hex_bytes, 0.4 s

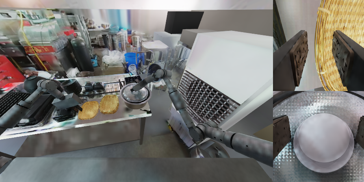R -12 506 617, -52 74 42, 63 0 78, 67. L -462 609 459, 24 96 11, 95 -26 16, 26. Base. Camera 655, 0 66 75, 100 -1 0

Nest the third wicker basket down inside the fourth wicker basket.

8417BF6F280D8227F42AE7E38237197F97F0808ABB800800800
